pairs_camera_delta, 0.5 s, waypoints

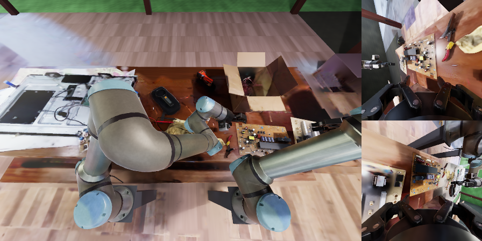R 749 40 702, -69 19 70, -71 -31 -63, 87. L 341 15 732, 77 29 56, -63 20 75, 80. Camera 775, -1 -48 -88

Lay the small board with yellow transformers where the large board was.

R: position x=+0 y=+0 z=+0 grip=+1 | L: position x=-131 y=-33 z=+74 rotation rx=+8.6 ry=-24.2 rz=+23.6 grip=-1
